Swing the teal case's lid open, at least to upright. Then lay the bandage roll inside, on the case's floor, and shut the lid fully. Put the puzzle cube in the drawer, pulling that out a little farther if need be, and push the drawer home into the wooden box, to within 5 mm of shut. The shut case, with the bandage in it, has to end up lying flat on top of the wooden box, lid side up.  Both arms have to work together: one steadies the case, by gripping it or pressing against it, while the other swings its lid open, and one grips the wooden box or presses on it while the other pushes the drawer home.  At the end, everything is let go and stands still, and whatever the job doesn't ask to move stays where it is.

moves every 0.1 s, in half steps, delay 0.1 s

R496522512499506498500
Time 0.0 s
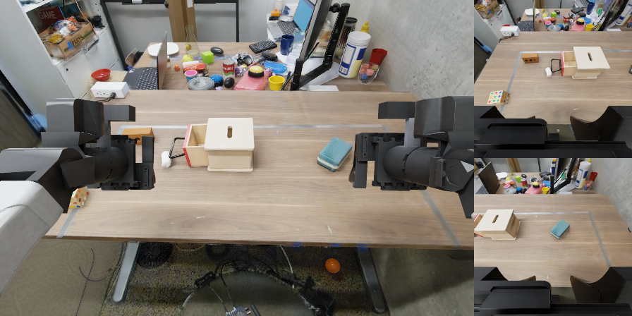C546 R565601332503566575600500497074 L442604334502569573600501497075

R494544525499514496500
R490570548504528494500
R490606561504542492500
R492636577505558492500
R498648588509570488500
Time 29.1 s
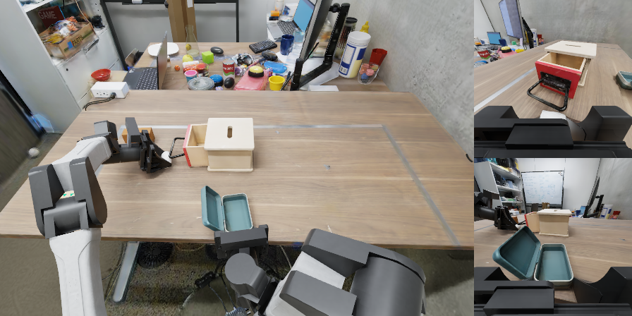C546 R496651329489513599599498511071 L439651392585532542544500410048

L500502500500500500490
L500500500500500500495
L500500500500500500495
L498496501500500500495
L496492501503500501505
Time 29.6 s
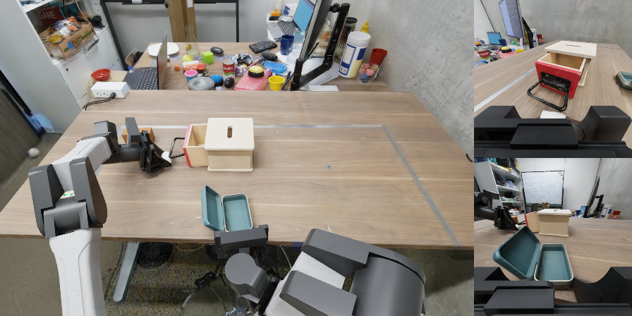C546 R496651329489513599599498511071 L439651392585532542544500410046

L483472500506498504500
L469452496510496505500
L460450489509494507500
L453448481508492510500
L448434468507492512500
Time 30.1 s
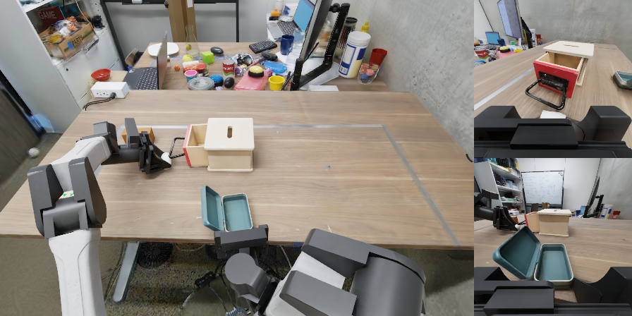C546 R496651329489513599599498511071 L438651391586532541543499410046

L450422461506492517500
L465406455508496523500
L482396449508500527500
L511396436507506536500
L533402426505510543500
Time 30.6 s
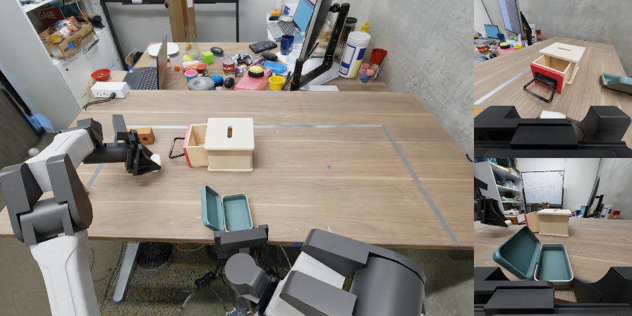C546 R496651329489513599599498511071 L434641381583539540544497411046

L556412407501516551500
L575422396499520556500
L580432386494522560500
L574436382492518560500
L568442382492516560500
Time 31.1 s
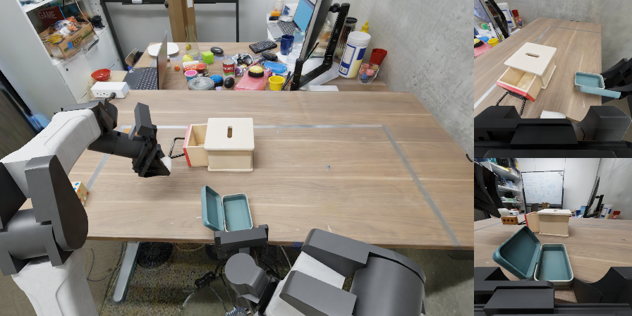C546 R496651329489513599599498511071 L451626361575562525530502405046

L563444381492516560500
L566440400496512555500
L569436422503508550500
L577466455499500539500
L586488484498494530500
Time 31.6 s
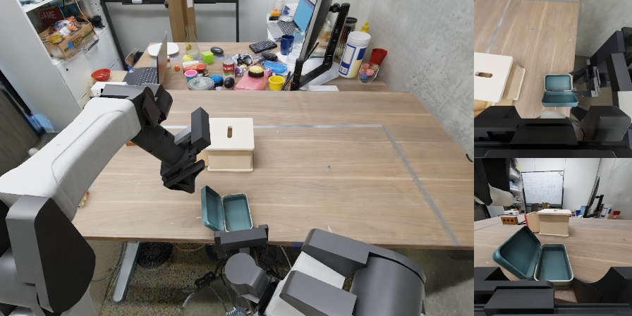C546 R496651329489513599599498511071 L473616339555583507510502400046

L589500506500488519500
L593514517498486513500
L575538513497484510500
L558550507495484508500
L529562502495486508500
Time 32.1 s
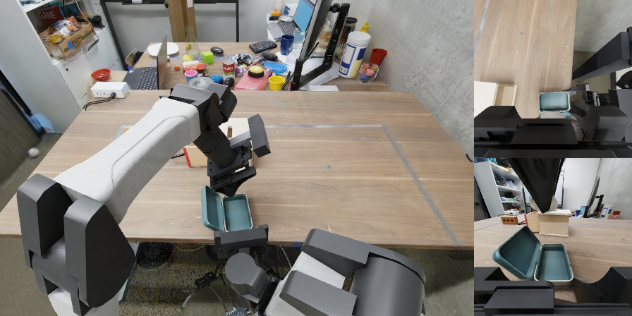C546 R496651329489513599599498511071 L495619339548588505507502400046

L510576498495488508500
L497586497495490508500
L491588493495490508500
L491580493496492508500
L490574491496494508500
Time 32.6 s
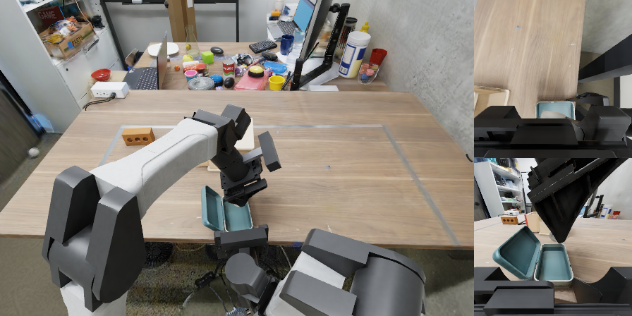C546 R496651329489513599599498511071 L500633340547588506510501401046

L488564491496494508500
L487556492498494505500
L487552492498494505500
L487550492498494505500
L487546492498494505500
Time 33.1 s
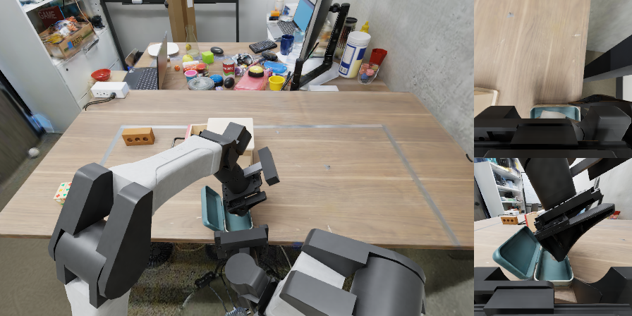C546 R496651329489513599599498511071 L500644340547588506511501401046

L486544490498494505500
L487534492498496505500
L487526492498496507500
L487514494499496504500
L488506496
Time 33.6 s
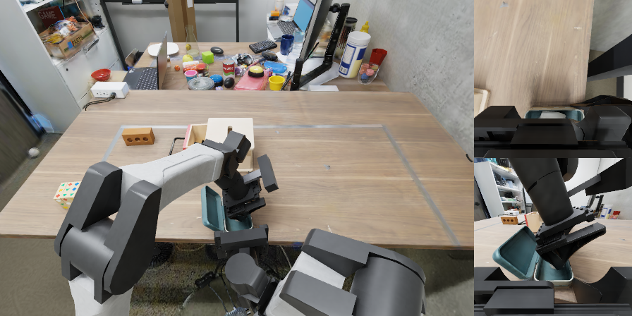C546 R496651329489513599599498511071 L500650340546589505511500401046

L488504496
L488504496
L488504496
L488504496
L488504496
L488504496
L490504497
L491500499
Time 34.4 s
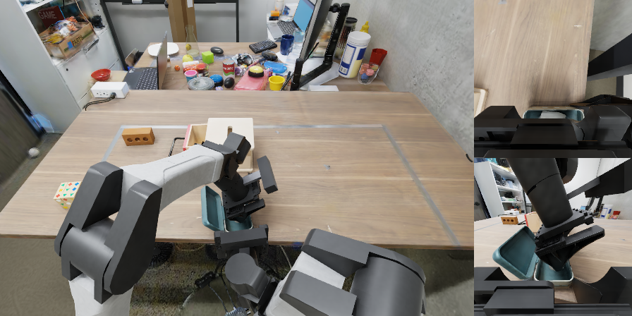C546 R496651329489513599599498511071 L499651339546589505511500401046

L493498498
L493498498
L493498498
L493498498
L493498498
L493498498
L495496498
L495496498
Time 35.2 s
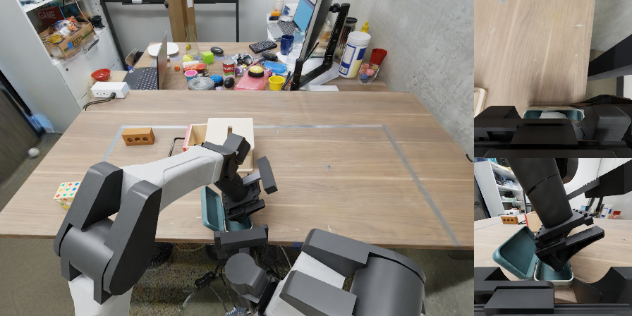C546 R496651329489513599599498512071 L499651339546589505512500401046

L496496499
L496496499
L496496499
L496496499
L496496499
L497496499
L497496499
L497496499
L497496499
L498498501500500500490
L500500500
L500500500500500500514
L500500500500500500513
L500500500500500500511
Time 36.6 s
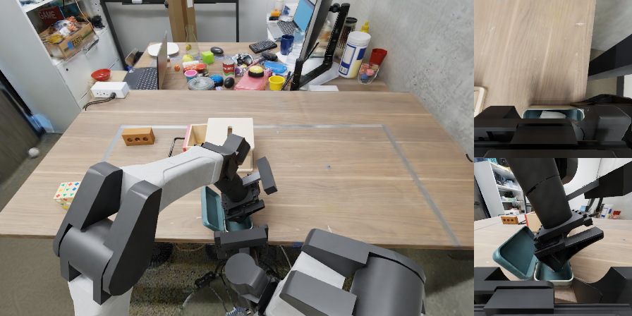C546 R496651329489513599599498511071 L499651339545589505512500401051

hold
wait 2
L506466511507500495500
L511434519514500493500
L509412518514500493500
L509394520514500491500
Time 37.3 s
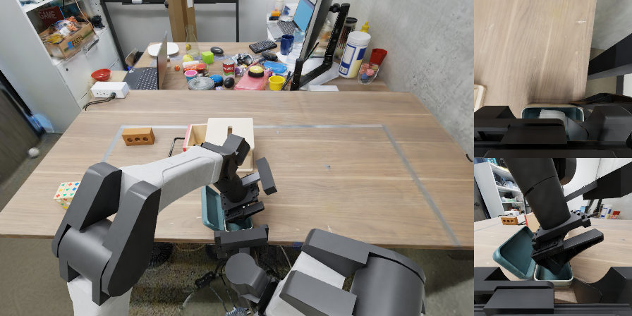C546 R496651330489512599599498511071 L498650338543590505513499401055

L507374525515500488500
L501364525515500488500
L492362520514502486484
L483362519515502484484
L461392510511504479470
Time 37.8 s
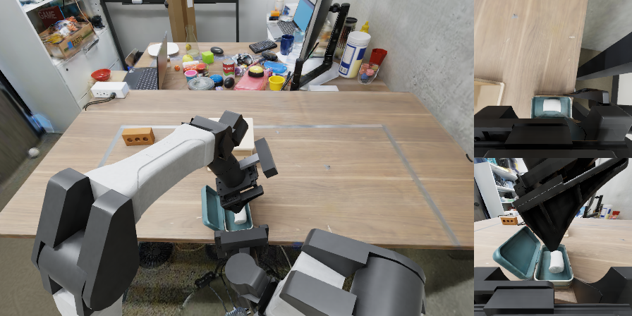C546 R496651330489512599599498511071 L495632337543590506514500401042

L444420499509504473487
L423446500510506464489
L412466498511510460506
L413484495512512457506
L423492494511514455506
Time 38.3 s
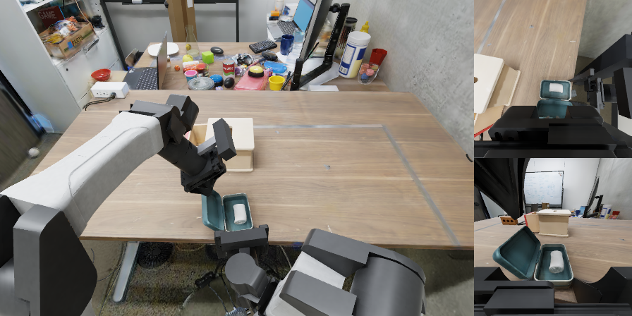C546 R496651329489513599599498511071 L477622338555583511518500402014

L448522498509516461506
L466548506509516465506
L490562508508514474506
L506570506506512481505
L524564502500510487505
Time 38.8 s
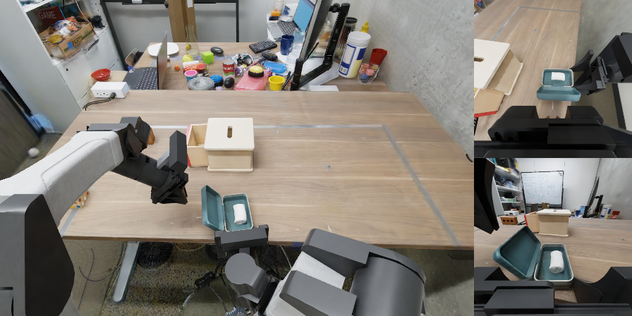C546 R496651329489513599599498511071 L464631338569572511516501401014

L535552498497508492505
L550500514506506494505
L564456524512504493505
L571440525512500493505
L572430527512498493505
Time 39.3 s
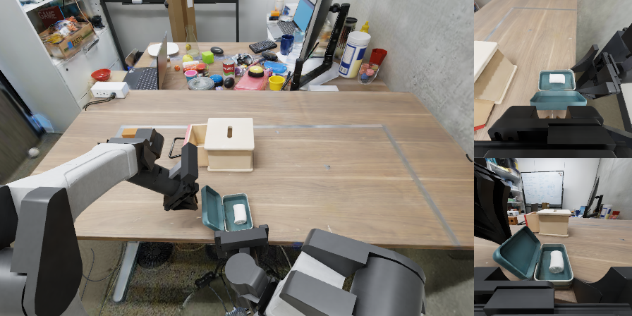C546 R496651329489513599599498511071 L471638338570570510511502401014

L573442527506496494505
L577462525500498494505
L577480523498498494505
L577494525499496496505
L571522513493496498505
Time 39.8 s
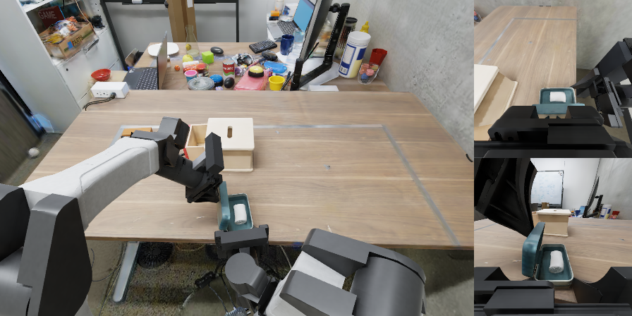C546 R496651330490513599599498511071 L486632340572569511511504401014

L562540501487496500505
L549544501487496500505
L540544500490496502505
L528540501492496501505
L521540499492498501505
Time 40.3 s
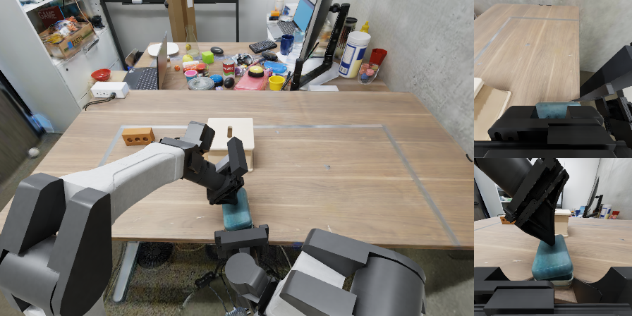C546 R496651330490513599599498511071 L497638341572569510512502401014

L514542497494498500505
L512542498494500500505
L508540493494500500505
L505544492492502503505
L508506499498502501505
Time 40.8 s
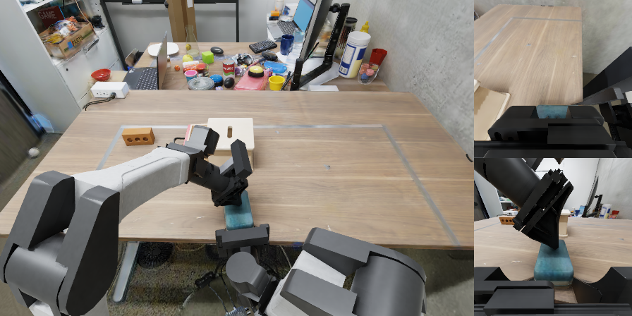C546 R497651330490513599599498510071 L499640343573568512514503401014

R497500497 L509470507506502500505
R497500497 L508452505506502500505
L508436505506502500505
L512420509509502497505
L514406516514502493505
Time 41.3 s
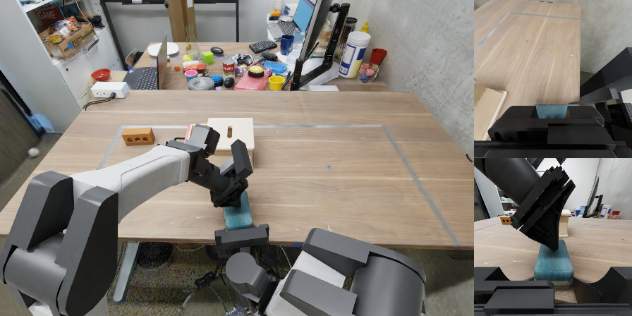C546 R496651330489513599599498511071 L498639341571570509514499401014

L513412519516502492505
L513424519514502493505
L510468511505504496505
L508504504499504498505
L508506505499504498505
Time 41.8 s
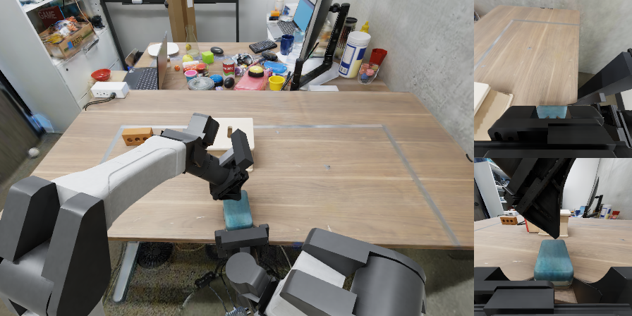C546 R496651330489513599599498511071 L498632341571570510514501401014

L508504505499504498505
L508504505499504498505
L508504505499504498505
L508504505499504498505
L508504505501504497505
L508500505501504497505
L508494505502504495505
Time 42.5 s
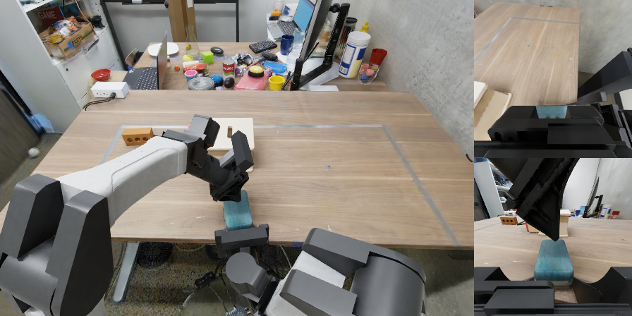C546 R496651330489513599599498511071 L498633341571570509514500401014

L508492505502504495505
L508492505502504495505
L508492505501504496505
L508492505501502496505
L508490505502502495505
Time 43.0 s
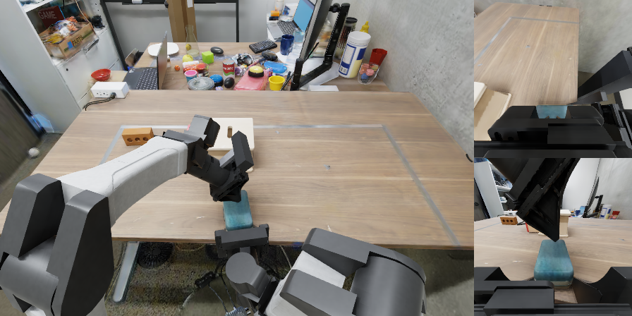C546 R496651330489513599599498511071 L498634341571570509513500401014

L509488507502502495505
L509488507502502495505
L489472523507490495505
L469456539512478498505
L447442564511460496506
L421430586511444496506
L397440608506428498507
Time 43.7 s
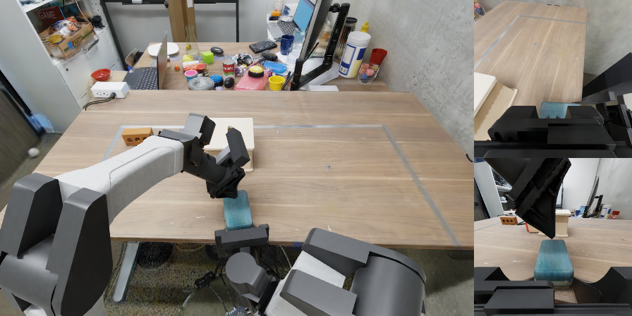C546 R496651330490513599599498511071 L494633345569570516523500403015

L385454618502418499507
L380454622499412498507
L375462620497408497506
L373472614494406496507
L371472613494404496507
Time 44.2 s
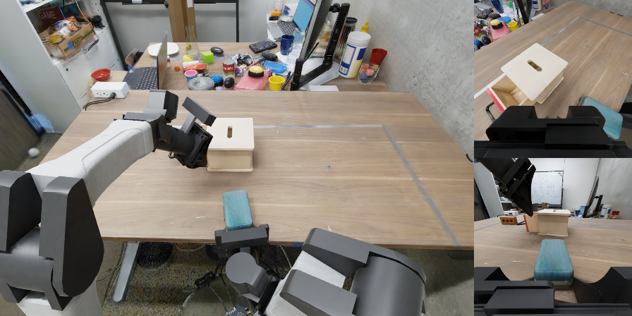C546 R496651330490513599599498511071 L472626368551570549568502427017

L371478613496404495508
L369486614499402496507
L381506601499412496507
L392522590499420496506
L420536572501438496506
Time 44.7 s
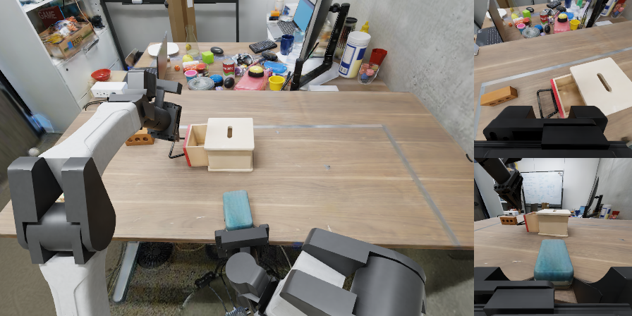C546 R496651330490513599599498511071 L449624390518571568597500474020

L441540560503454497506
L471558536501472497506
L490570519497484499506
L500572511496492499506
L504582505493494498506
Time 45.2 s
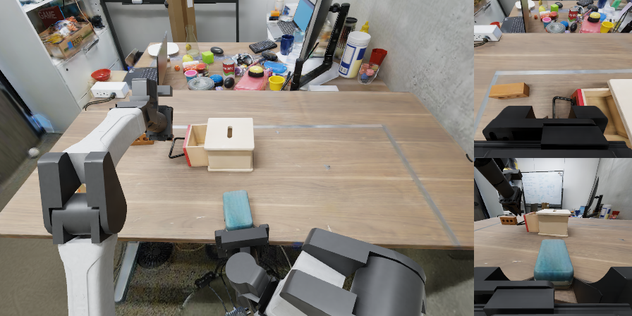C546 R496651330490513599599498511071 L441634400503570571600500496020

L503580503493496498506
L506574500493496498506
L506554500493498498506
L508538499496498499506
L507514502499500498506
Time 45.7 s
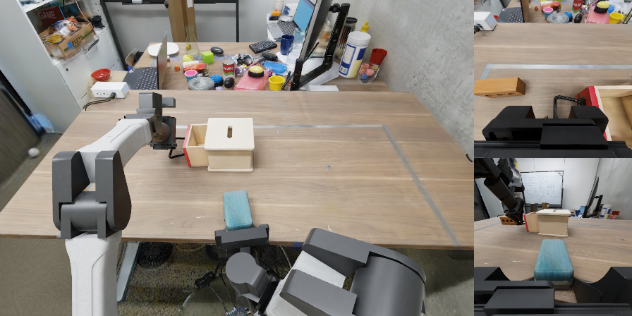C546 R496651330490513599599498511071 L441645401502572569600500498020

L508494504502502499506
L507494502502502499505
L505494502502502499505
L507494502502502499505
L507494502502502499505
L507494502502502499505
L507494502502502499505
L505494502502502499505
L505494502502502499505
L505494502502502499505
L503496503502502499505
L503496503502502499505
L503496503502502499505
L503494501502500499505
L503496501502500499505
L501496502502500499505
L501496502500502500505
L502496499500502500505
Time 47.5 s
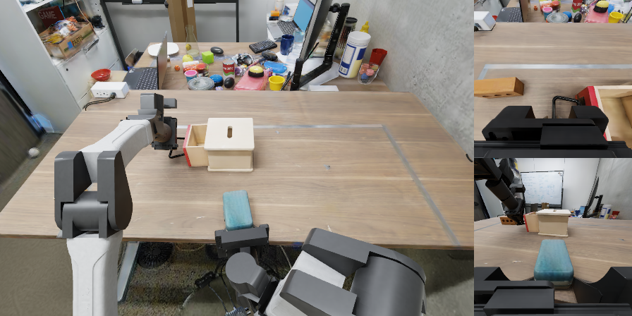C546 R496651330490513599599498511071 L441646401502572570600500497020

L501496502500500500505
L501496502500500500505
L501496502500500500505
L503498501500500500505
L502500499500500500505
L504500501500498500492
L506500500500498500492
L504500501500498500480
L502500499500498500491
L492500501499498498494
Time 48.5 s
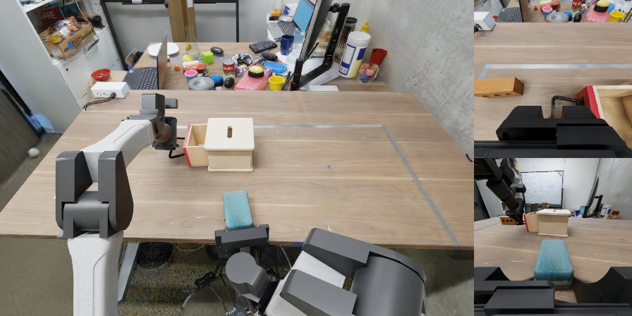C546 R496651330490513599599498511071 L442646401501572570600501498006

L481500500501500497495
L474498503501500497495
L470496505
L456496507
L444494510
L441496508
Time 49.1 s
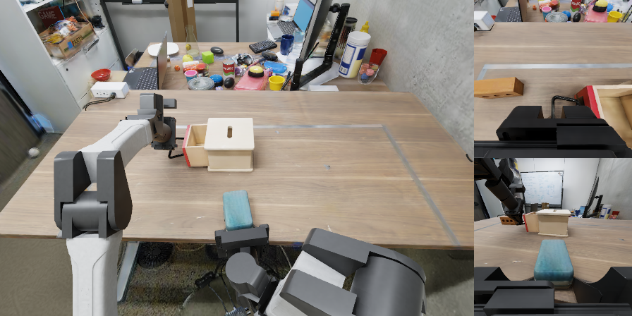C546 R496651330490513599599498511071 L440646401502572569600500497006

L449496512
L477496508
L501496504
L508496504
L501496504
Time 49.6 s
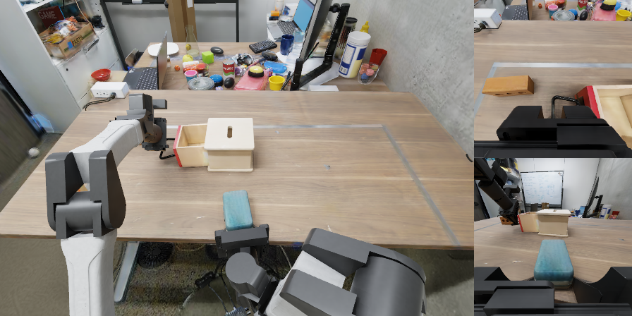C546 R496651330490513599599498511071 L434646401501572569600501499006

L501496502
L501496502
L501496502
L501496502
L501496502
hold
L501496502
L500496500
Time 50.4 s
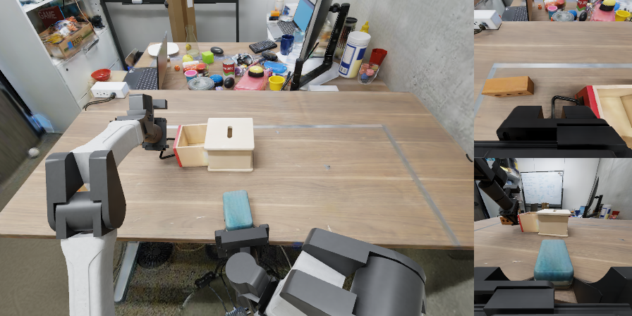C546 R496651330490513599599498511071 L434646401501572569600501498006

hold
L500496500
L500496500
L500496500
L500498500
L502500499
L503494501502500499523
L501486504503498501523
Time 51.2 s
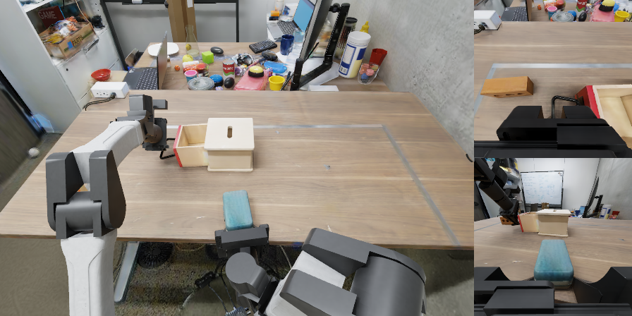C546 R496651330490513599599498511071 L434647401501572570600501498006

L502450506507498502521
L503416509513498502500
L499390504513498502500
L495364504513498502500
L482342498517498500500
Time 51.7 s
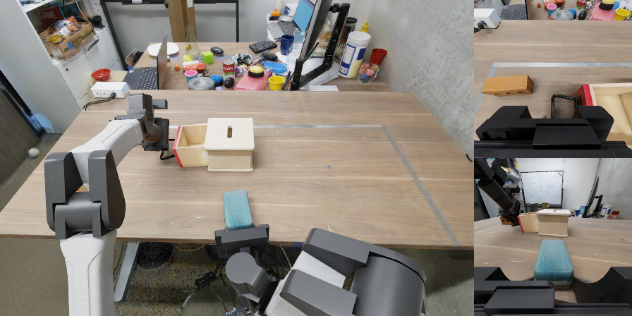C546 R496651330490513599599498511071 L434644400501573568600500498027

L471336489520498501500
L452368462517498500500
L429406440513496502500
L400446413510494503511
L384480397505494502511
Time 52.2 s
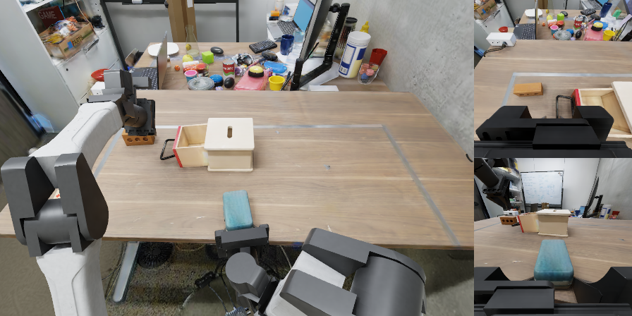C546 R496651330490513599599498511071 L428623394501567574600500499027

L379496389503496503518
L380494386506498504512
L385488389508500505518
L388482392510502505511
L392482395510502505517
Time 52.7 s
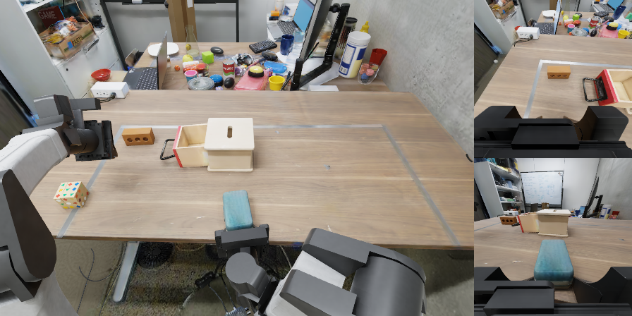C546 R496651330490513599599498511071 L402625372495565576600500507048

L392486395510502505512
L406496406510504505518
L421502418510506505512
L452534443502508499512
L472560463496508495507
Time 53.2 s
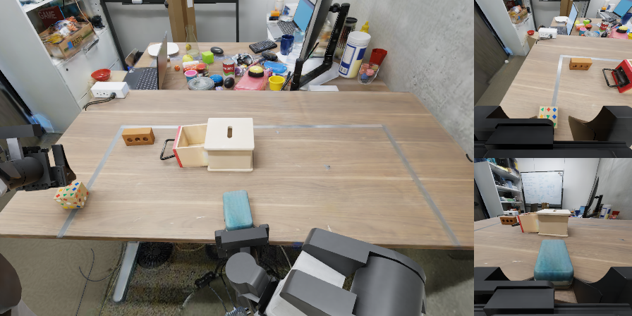C546 R496651330490513599599498511071 L379626352491560579599501511067

L489554483496506495506
L501552491494506496506
L509532497495504498506
L507508502497504499506
L503502503498502501506
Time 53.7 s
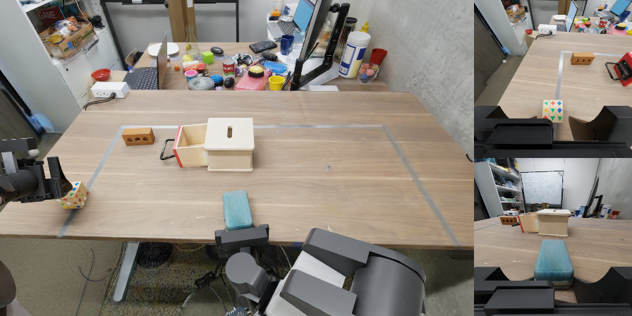C546 R496651330490513599599498511071 L377631349493560580600500508068

L500504500498500501506
L500504500498500501506
L500504500497500499506
L500504500498500501506
L500504500498502501506
L500504500496502501506
L500504500498500501506
L500504500497500499506
L500504500497500499506
L500504500498500501506
L500504500497500499506
L500504500497500499506
L495504510498500501506
L490504519501498502506
L489514528501498502506
L491524533498498501506
L491536535496498499506
L490538536496496499506
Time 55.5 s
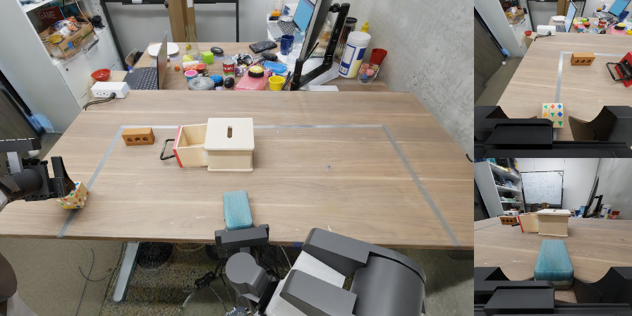C546 R496651330490513599599498511071 L377634352494559580600500507068

L492548520493496498506
L499558503490494497506
L497548497490494497506
L500544494490494497506
L499526496495498498506
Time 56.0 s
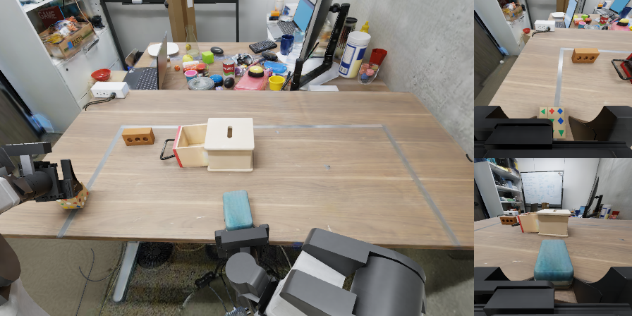C546 R496651330490513599599498511071 L377640355495560580600500507068

L498508501498500501506
L497506499498500501506
L499506498497500499506
L499506498497500499506
L499508498497500499506
L499506498497500499506
L499506498497500499506
L497506499497500499506
L499506498497500499506
L499506498497500499506
L497506499497500499506
L499508498497500499506
L499506498497500499506
L499508498497500499506
L500504500498500501506
L500500500500500500506
L500500500500500500460
L502502499500500500460
